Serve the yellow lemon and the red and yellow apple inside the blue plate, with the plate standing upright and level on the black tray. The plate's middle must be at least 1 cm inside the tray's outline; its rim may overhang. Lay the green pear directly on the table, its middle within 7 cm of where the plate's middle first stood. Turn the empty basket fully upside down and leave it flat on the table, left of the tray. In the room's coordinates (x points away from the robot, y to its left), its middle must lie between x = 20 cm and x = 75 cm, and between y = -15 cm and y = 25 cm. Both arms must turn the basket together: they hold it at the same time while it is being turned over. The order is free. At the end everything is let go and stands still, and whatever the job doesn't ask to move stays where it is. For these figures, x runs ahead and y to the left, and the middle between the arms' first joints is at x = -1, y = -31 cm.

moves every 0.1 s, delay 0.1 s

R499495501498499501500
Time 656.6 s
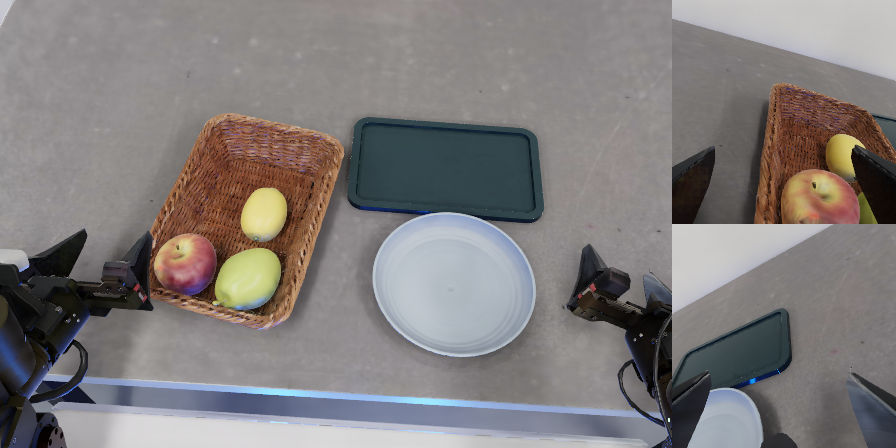C557 R575652337494527596588547492085 L437648342529521594593469479085

R497490502495498502500
R495487501490496504487
R494485500487495505487
R493493498484494506484
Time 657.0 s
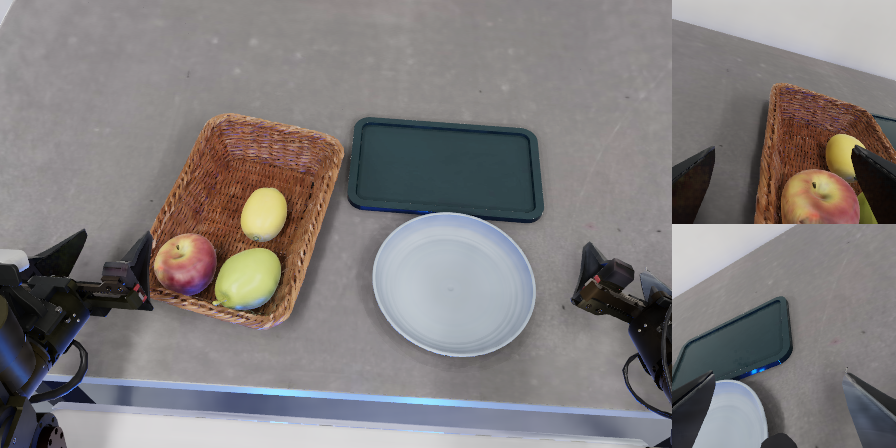C557 R574651337490539591586550488073 L437648342529521594593469479085

R493497497483494506490
R492499496483493506485
R492500496483493506490
R491501495483493506486
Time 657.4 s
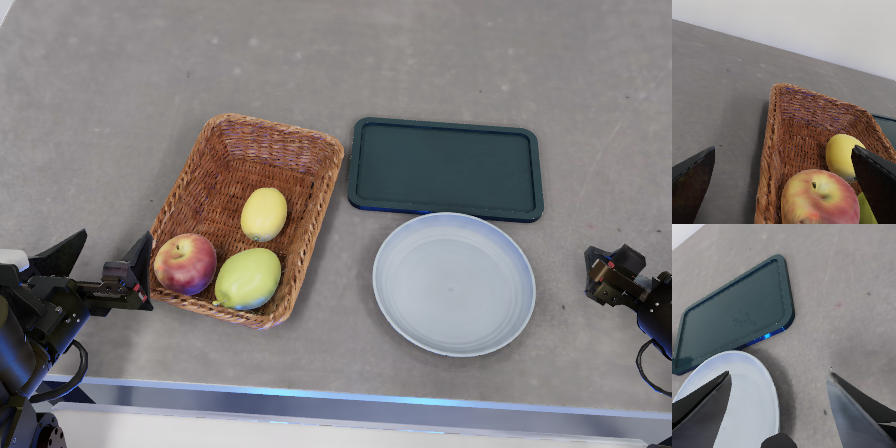C557 R571652335480558579582554482055 L437648342529521594593469479085

R491502495483493506490
R490503495483493506485
R490504494483493505490
R490505493483493505488
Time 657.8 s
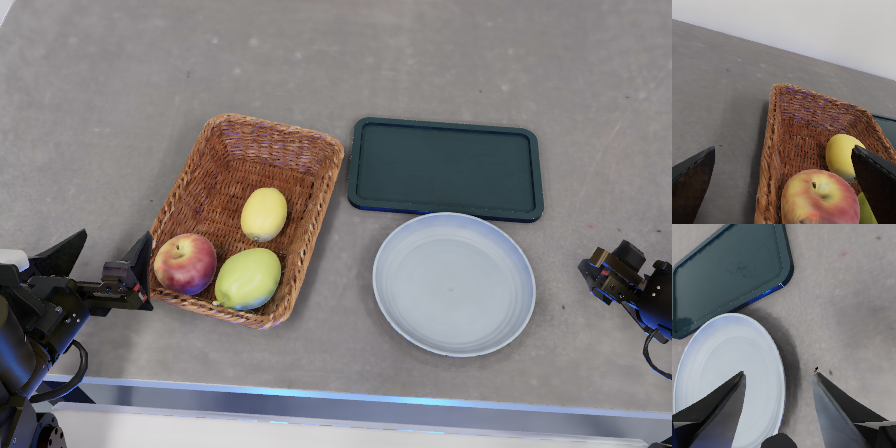C557 R568655333469572561579556475037 L437648342529521594593469479085

R490507493483493506493
R489507493483493506500
R490506494484494506500
R493501497490495504500
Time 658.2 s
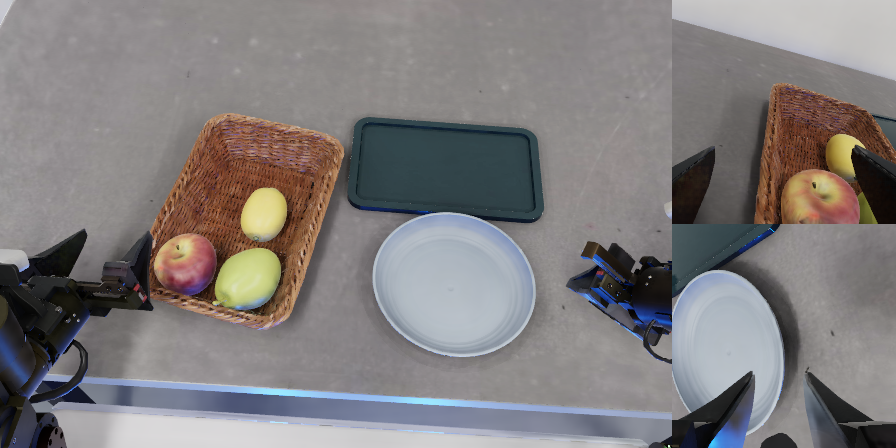C557 R565659330459581541577555468031 L437648342529521594593469479085

R494500498493496503500
R495500498494496503500
R494501498493497503500
R495499499495497502500
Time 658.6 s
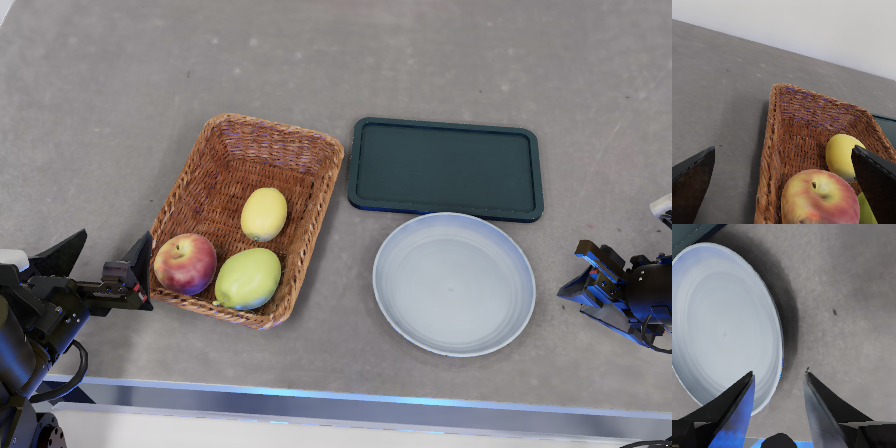C557 R563661328454583531576555465031 L437648342529521594593469479085

R496499500496498502500
R495500499495498502500
R495500499496498502500
R497497501498498502500
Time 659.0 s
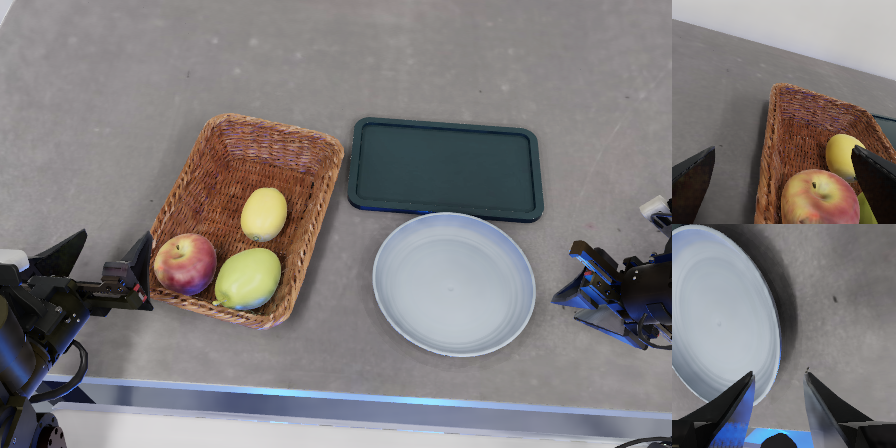C557 R562663327452584524576554463031 L437648342529521594593469479085

R499496502
R499495503
R499495503
R499495502
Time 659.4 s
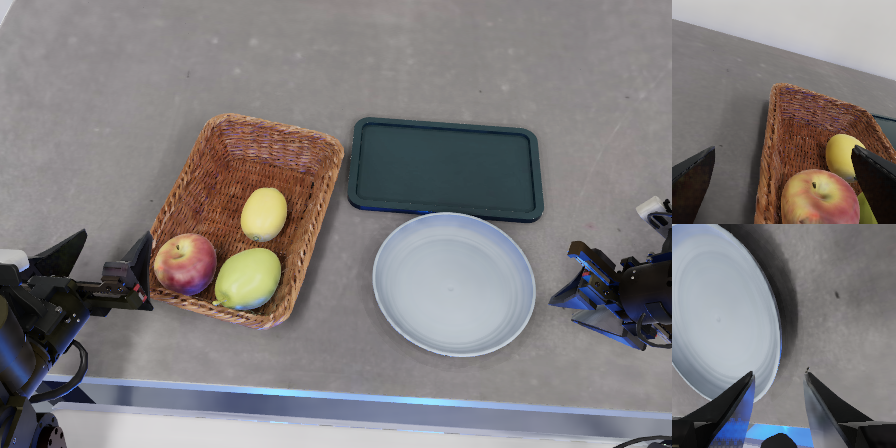C557 R561663327451584524576554464031 L437648342529521594593469479085

R499497501
hold
hold
hold
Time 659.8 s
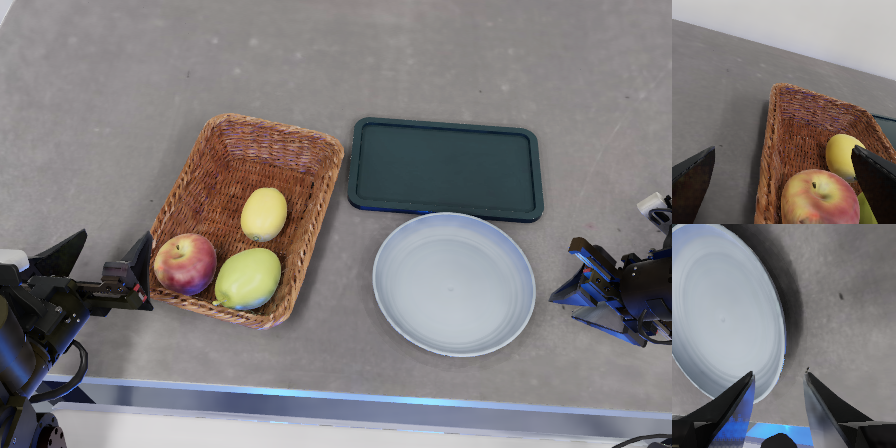C557 R561662327451584524575555464031 L437648342529521594593469479085

hold
R497507502
R494514504
R491521506
R491522506
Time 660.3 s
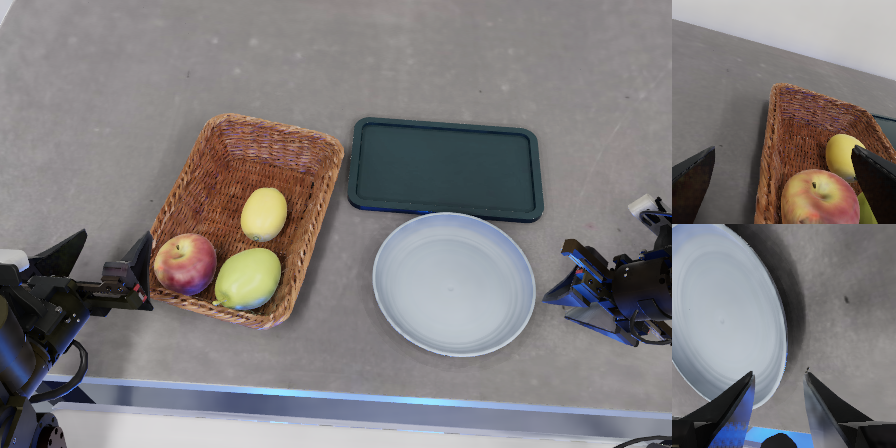C557 R559666328449583523575556465031 L437648342529521594593469479085

R493519506
R495515506
R496513505
R497512503
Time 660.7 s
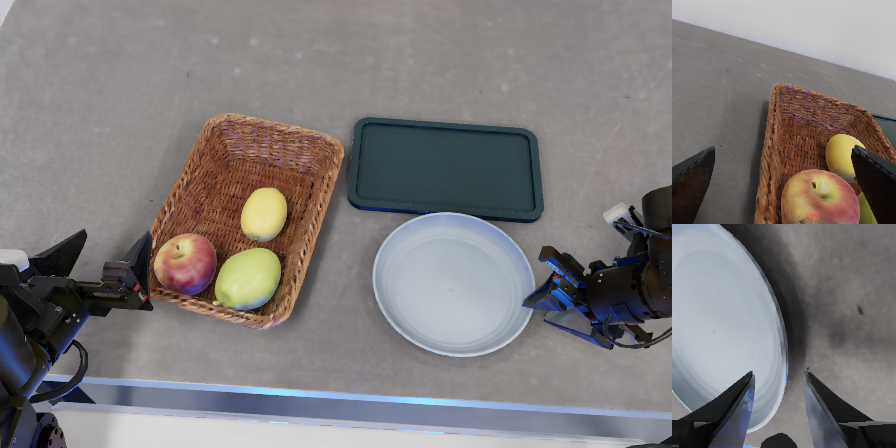C557 R556671330449583523575556465031 L437648342529521594593469479085

R498510503
R500507502
R500507502
R499509501
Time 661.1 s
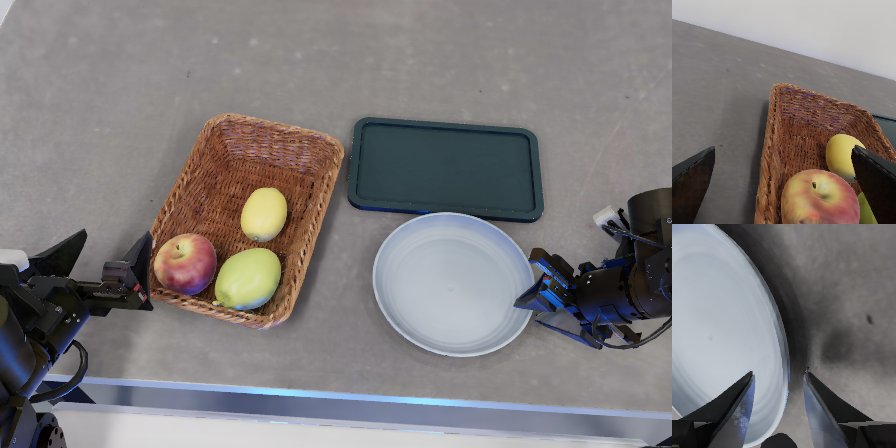C557 R554674331449583523575556465031 L437648342529521594593469479085

R498510501
R499508501
R501505501500502498469
R502503500500502498469
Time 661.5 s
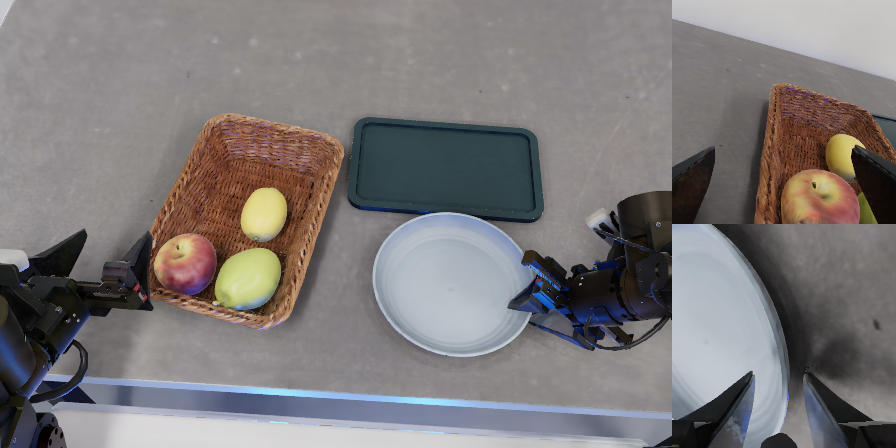C557 R553676332450583523575556465017 L437648342529521594593469479085

R503503499500502498483
R501502499
hold
hold
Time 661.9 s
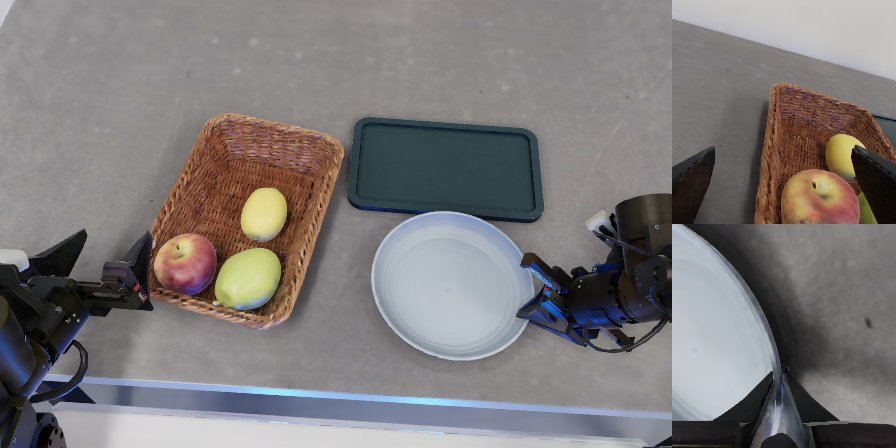C557 R554676331451584523576554463005 L437648342529521594593469479085

hold
hold
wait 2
R500491504 L503493503498500501500
R500482507 L506486505497501502500
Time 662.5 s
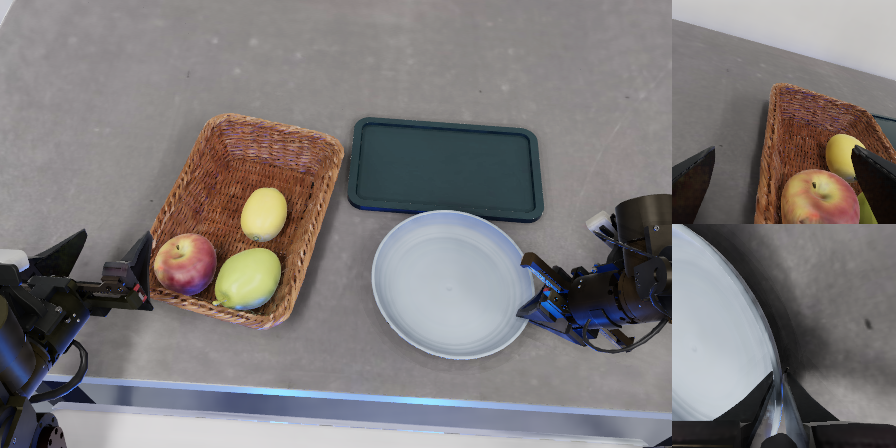C557 R554676331452584524576554463005 L437649342529523593593469479085

R500478519 L511482508493502506495
R500480527499499500496 L516485509490503510495
R501487532 L520493509487503512493
R501491534498499499496 L521500508485502512500
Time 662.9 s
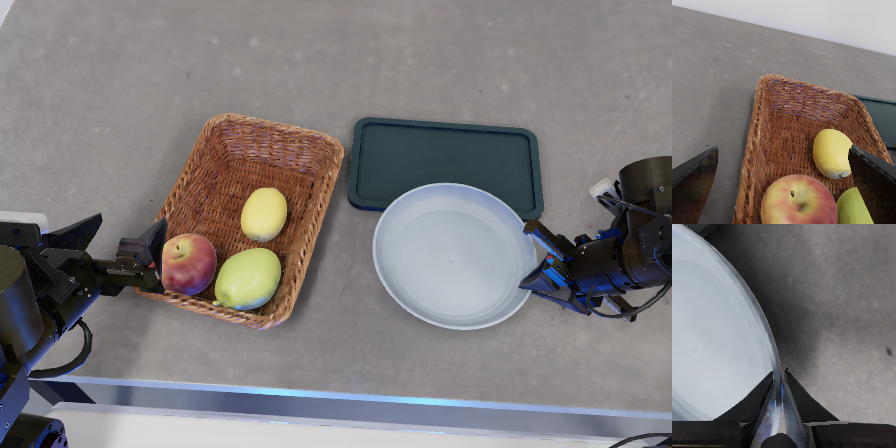C557 R554669341452584524576554463005 L444643345531537587594476477080

R501495535 L522505508485502512494
R501497536 L523507508485502512500
R501499536 L524508507485502512494
R502499536499500499496 L523507507485502512495
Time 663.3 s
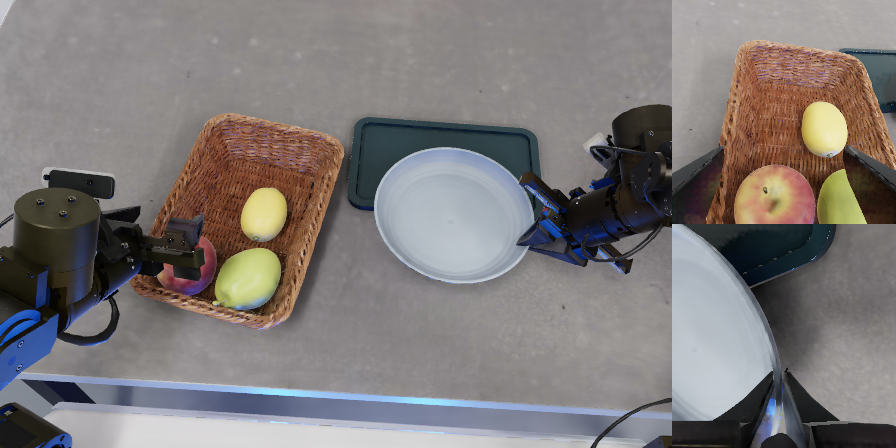C557 R555668355452585522576553463005 L454645347527559576596488475073

R502499536 L523508507485503511500
R502500536499499498496 L524508506485503511500
R502503534 L522508505487502510500
R501505529 L518507504490501508500
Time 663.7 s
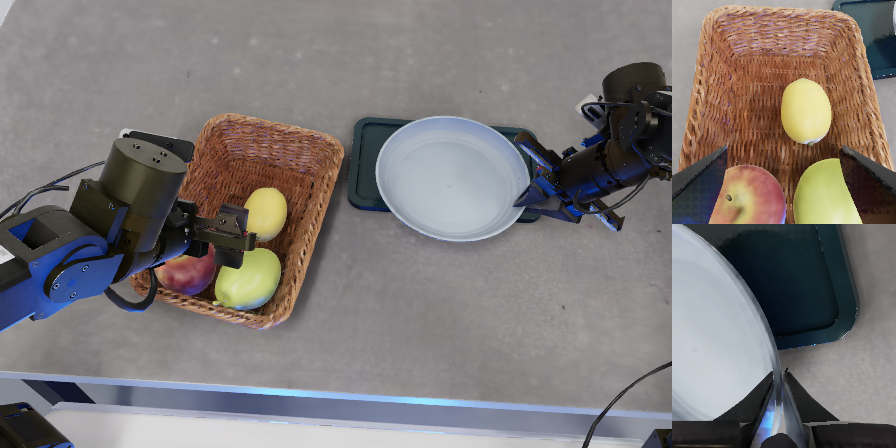C557 R556668369454586522577551463005 L464648350521575563596497472070

R501505521 L512505503493500506500
R502506516498500499496 L509503502495500504500
R502507514 L507502502497500503500
R501507512 L506502502497500502500
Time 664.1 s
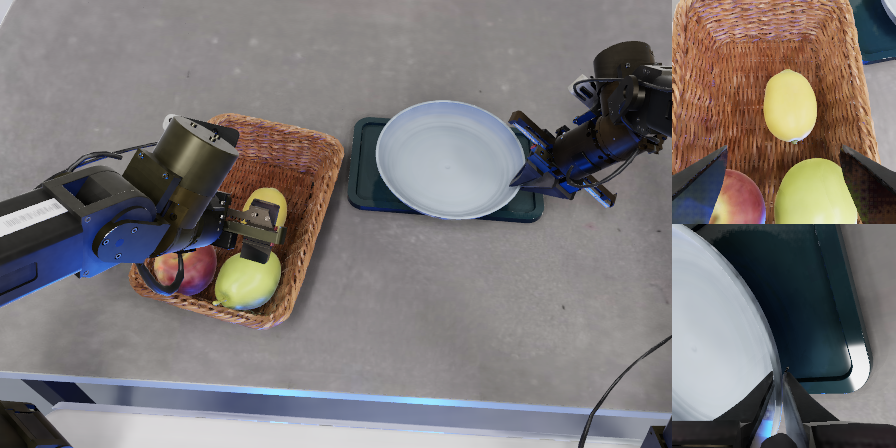C557 R556670376454587521578550462005 L468650350517581557595500470070

R501506510 L505502502
R501504507 L504501502499499501500
R501506504 L502500501
R501507504
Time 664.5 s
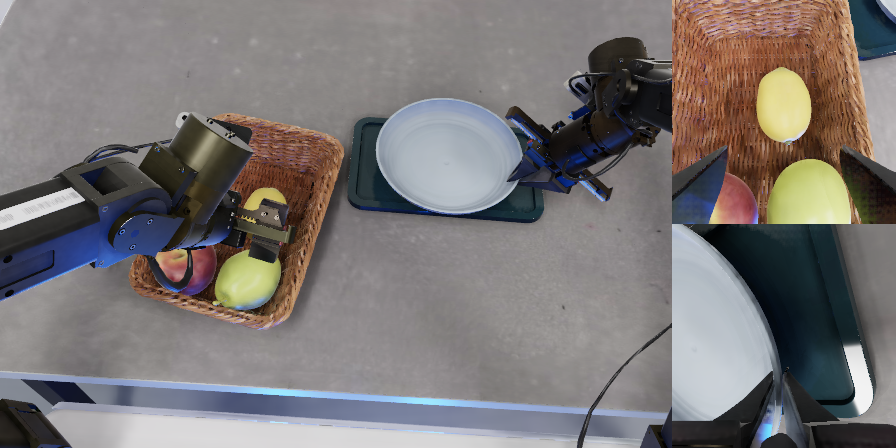C557 R556672379454587520578550462005 L470650351517582555595501470070

R501508504
R501508505
R501506504
R501504503
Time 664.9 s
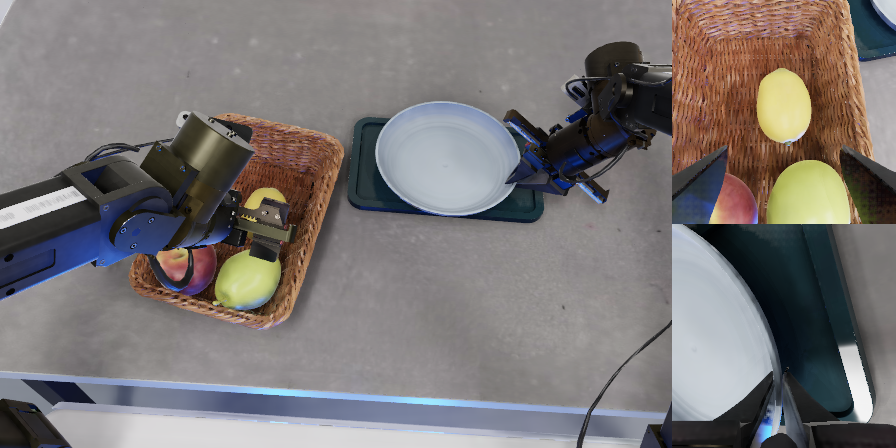C557 R556674380454586520578550462005 L469650351516582555596501471070

R502503502
R502503501
R502503501
R502503501
R502502500
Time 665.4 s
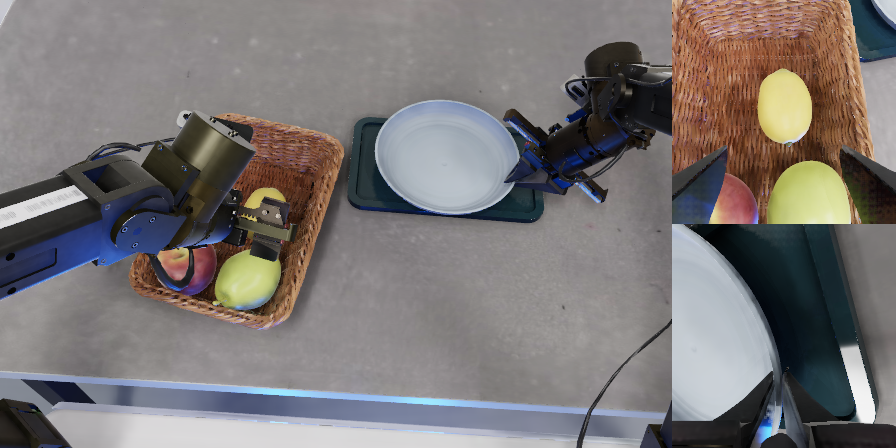C557 R556674380453586520577551462005 L469650351516582555596501471070

R502502500
R502502500
R502502499
R502501499
R502501499
R502501499
R502502499
R502501499
R502501499
R501501499
hold
R501501499499500499526 L501508505499502498500
R501501499499500499526 L502515511499503496500
R498499500500500502519 L504523517498505494500
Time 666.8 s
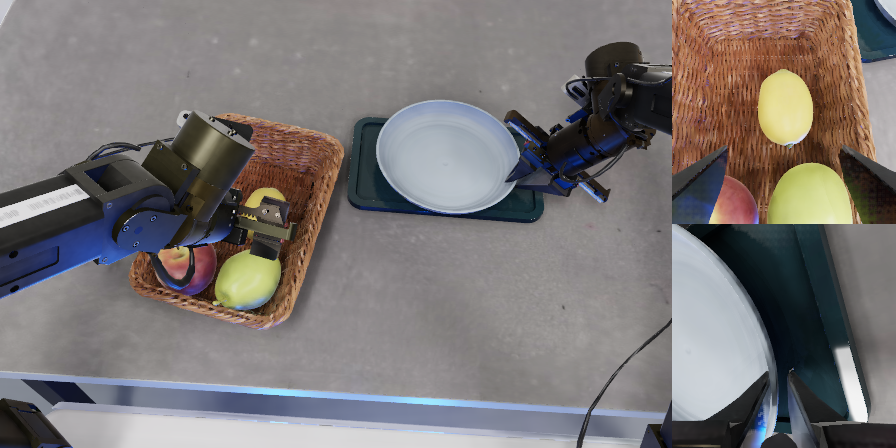C557 R558675380457588519579547461027 L469653353517582554596500471070

R494497501501500504500 L507525520499507492500
R497488500501499503500 L509526521500506493500
R502481498 L511526520501504495500
R508469497 L511522518501502497500
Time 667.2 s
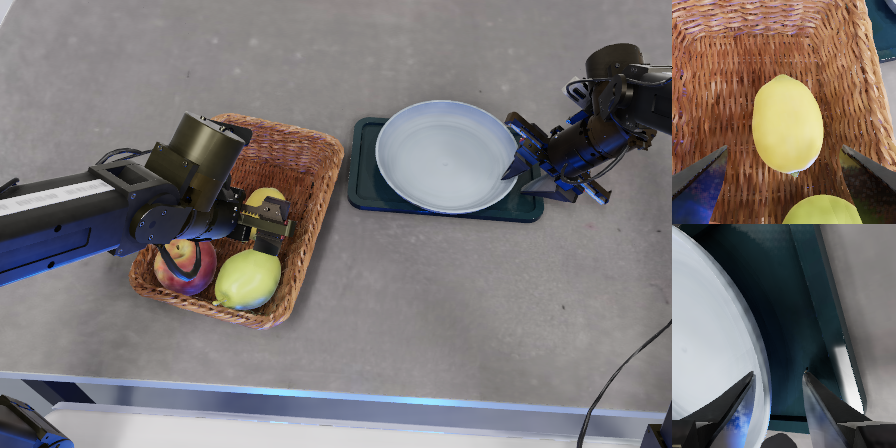C557 R558673379456588519579548462030 L471664360525582551594493466070

R512463496 L509519516
R509471496 L506511511
R513474495500500502508 L505508509
R517474494499500502508 L506508508
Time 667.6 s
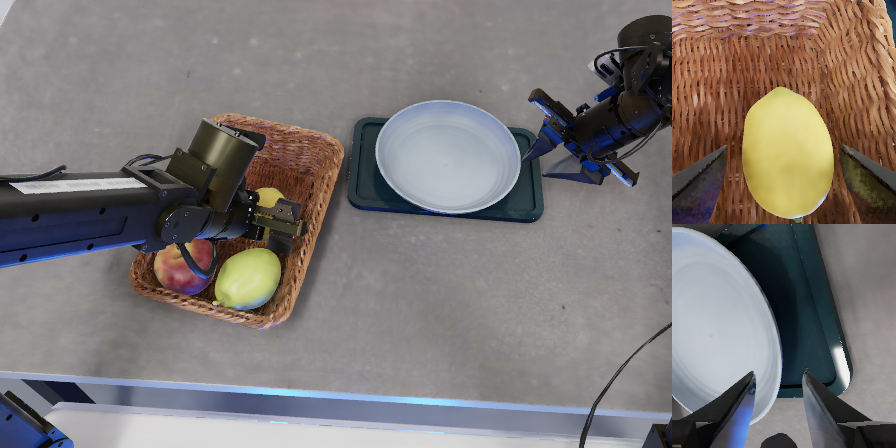C557 R563663378455587519578549462033 L474670364525582551594492466070

R514479497 L504507506
R514481497500499501507 L503502503501501499463
R514484496500498501507 L502499502501501499463
R515485497 L501500501501501499475
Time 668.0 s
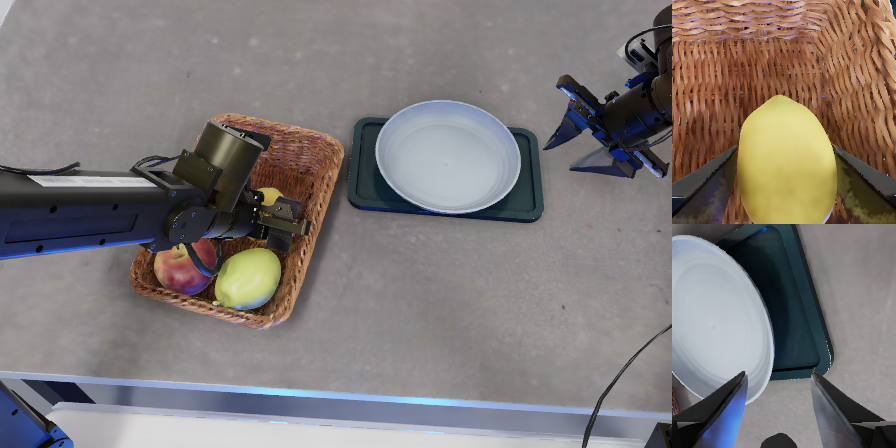C557 R570656377455587520578549461043 L474671365526582551594492466053

R512487497 L501500501500501499481
R509488498 L501500501500501499481
R508489498 L501500500500501499482
R506491498
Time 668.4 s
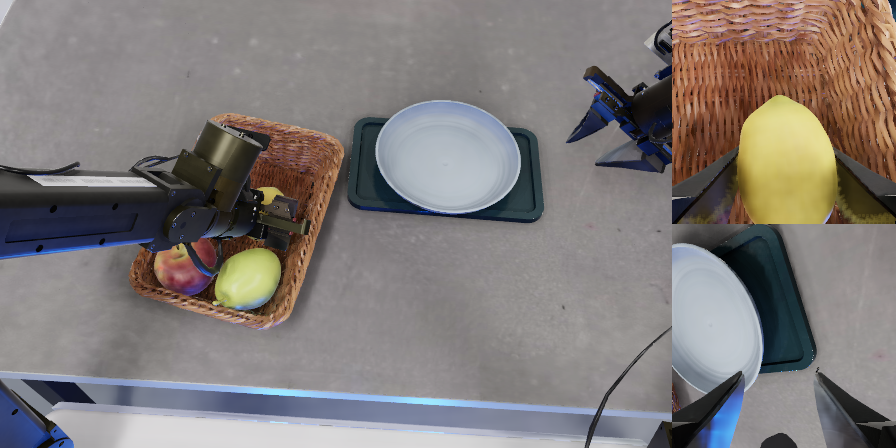C557 R575652376455587519578548461044 L474671365526582552594492466052

R503493499
R503493500
R503493500
R504492500
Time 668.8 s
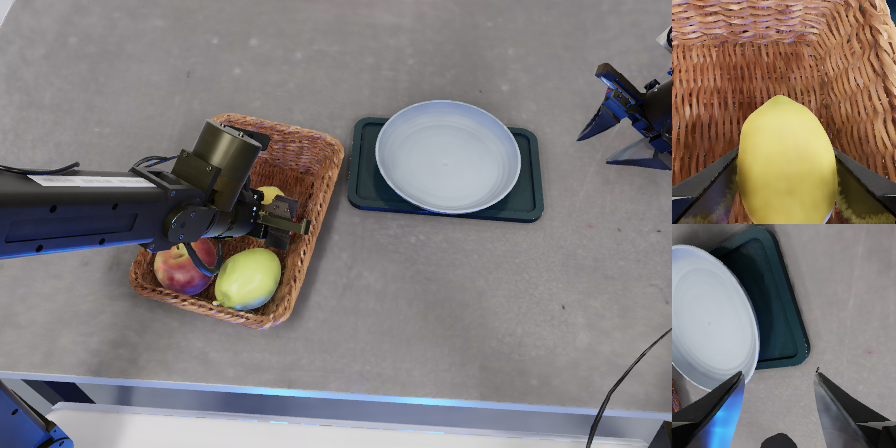C557 R577651375455587519578549462044 L474671365527581552593492465052

R504493500
R501495500
R499497500
R498498500
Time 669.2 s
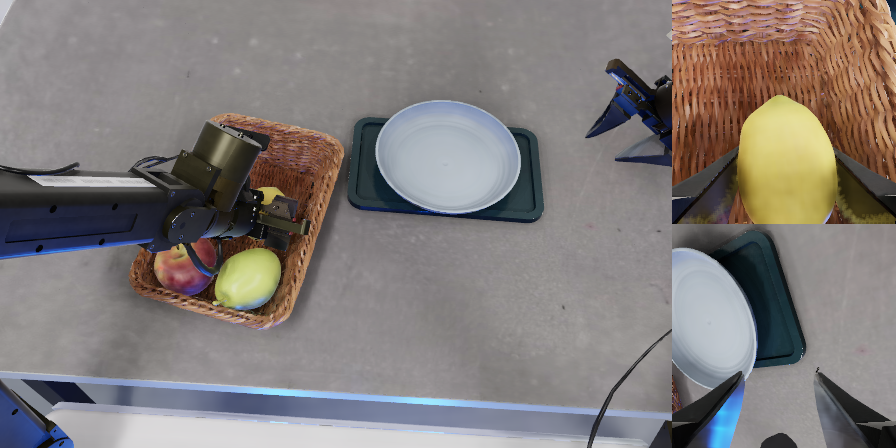C557 R578649375455587519578549461044 L474671365527581552593492465052

R498498501
R498498501
R498498500
hold
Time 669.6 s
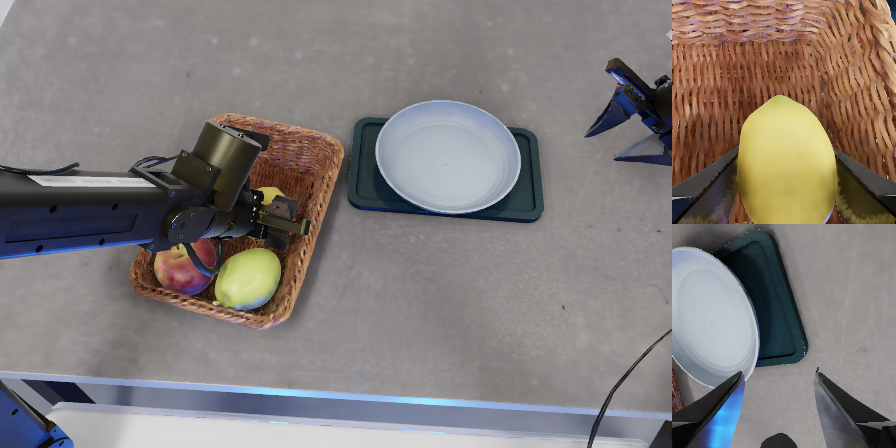C557 R578649375454587519578549462044 L474671365527581552593492465052

hold
hold
L501490501
L501481501
L506470505
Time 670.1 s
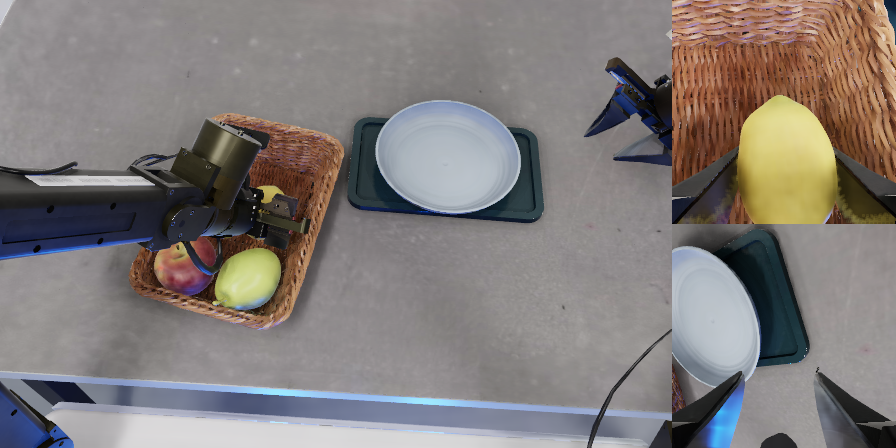C557 R578649375454587519578550462044 L475668366527581552593491465052

L510466506
L517471510
L521478512
L524489515
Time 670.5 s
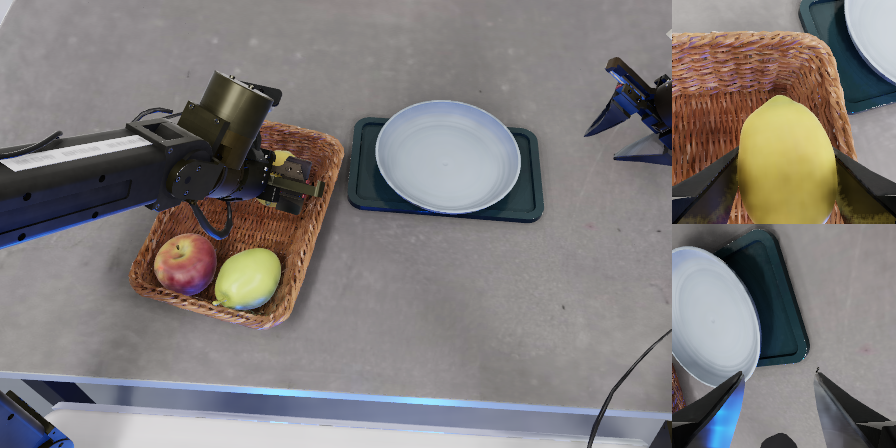C557 R578649375454587520578550462044 L482656370529580552593491463052

L525494517498499502490
L527499519
L527501520
L527503520
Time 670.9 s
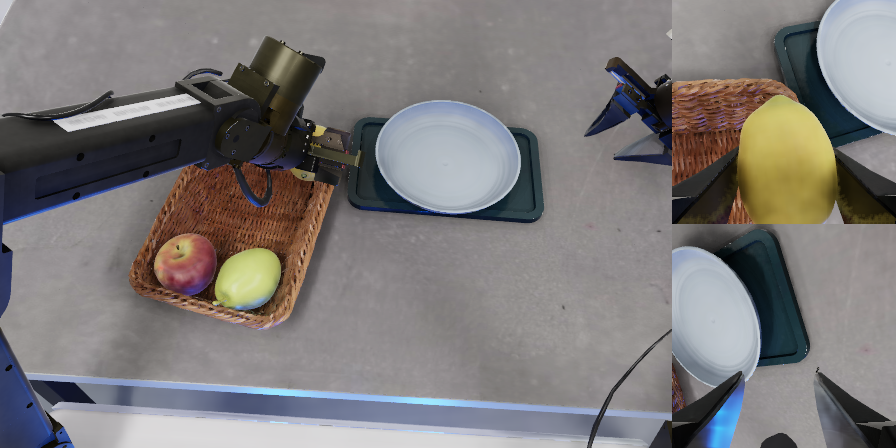C557 R578649375454587520578550462044 L493654378528581552593491463052

L527503520
L528503520
L528503520
L527504519
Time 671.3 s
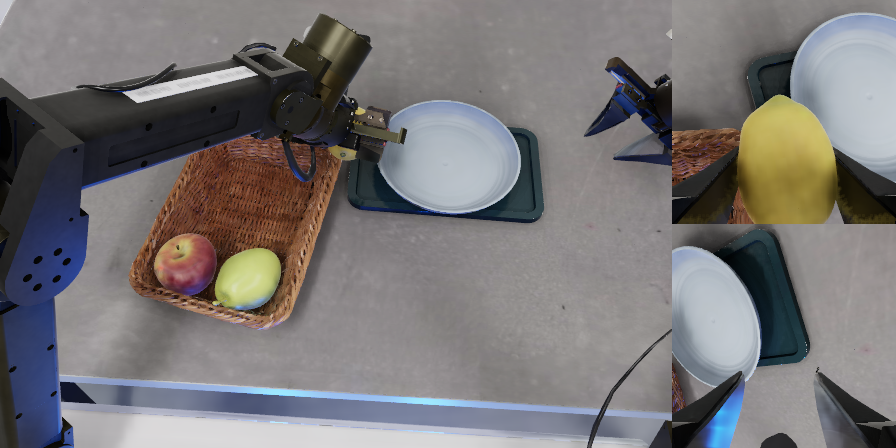C557 R578649375454587520578550462044 L504653386529581552593491463052

L527505519
L527507519
L527508519
L525514518
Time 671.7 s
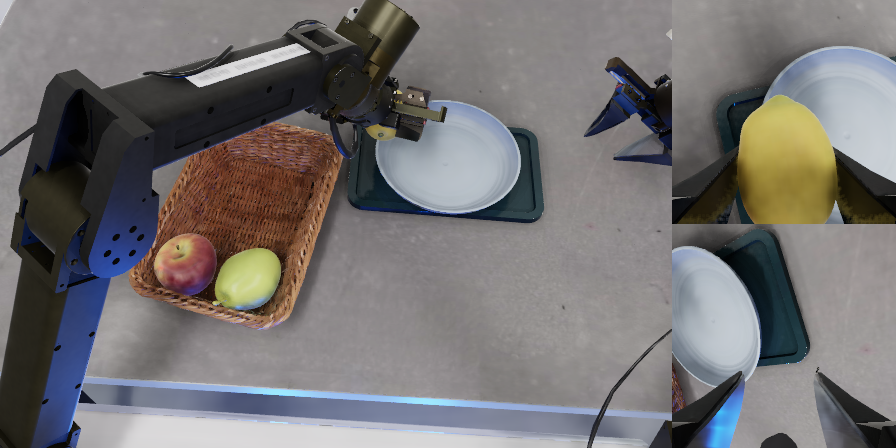C557 R578649375454587519578550462044 L516654394529581552593491463052

L524519517
L519526513498499502490
L514528509
L509524506
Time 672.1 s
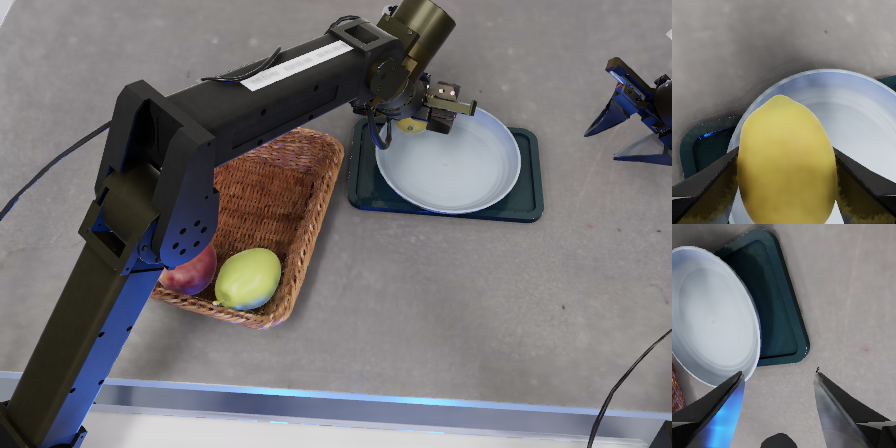C557 R578649375454587519578550462044 L524661400528581551593491464052

L506521504
L504518502
L504516502
L503515501
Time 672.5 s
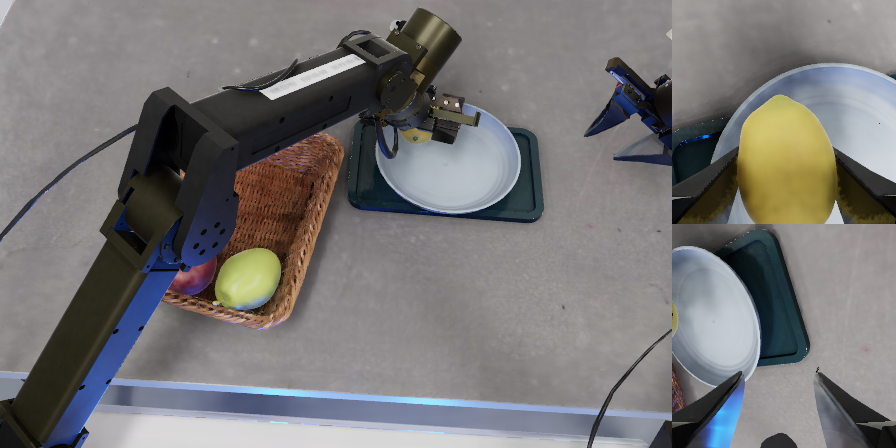C557 R578649375454587519578550462044 L526666401528582551593491464052

L502513501
L501512500
L501513500
L500514500
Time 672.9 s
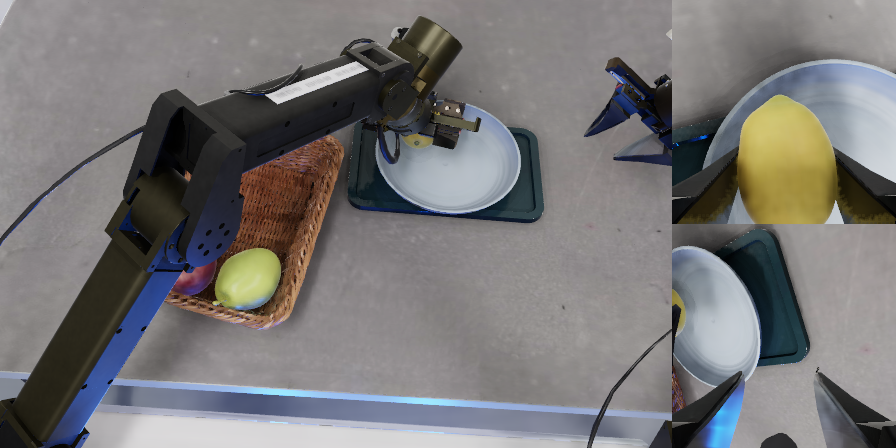C557 R578649375454587519578550462044 L526669401528581551593491464052

L500514500
L500511500
L500508500
L500506500
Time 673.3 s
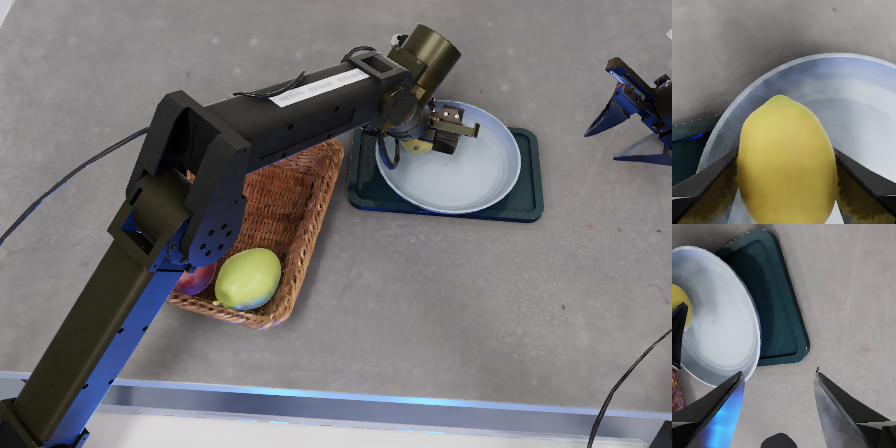C557 R578649375454587519578550462044 L526671401528581551593491464052

L500506499
L500506499
L500504499
L500502500
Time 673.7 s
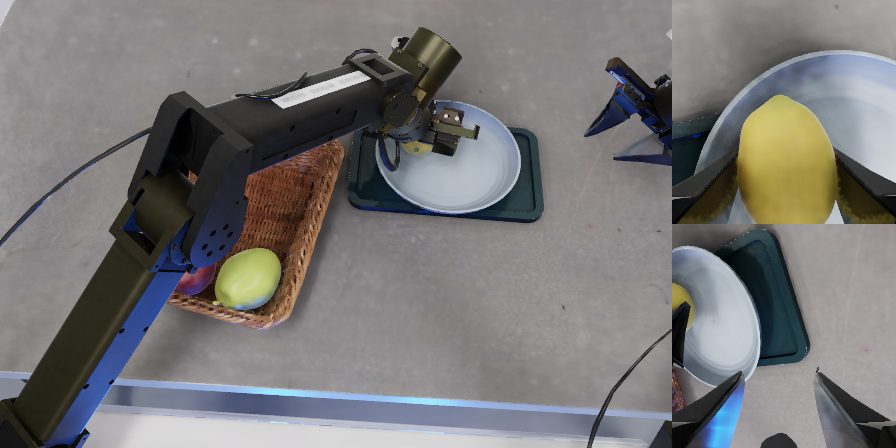C557 R578649375454587519578550462044 L526672401527582551593491464052

hold
hold
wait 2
L500501499500500500516
L500501499500500501516
